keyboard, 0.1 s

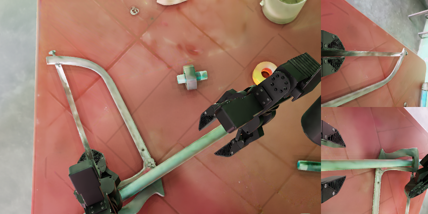R 105 870 159, -45 85 -28, -53 0 85, 56. L -153 928 122, -27 67 69, 93 0 37, 14. Camera 971, 0 97 25, 100 0 0

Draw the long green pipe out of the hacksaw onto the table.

R> a7 f9 s4 x5 L> x14
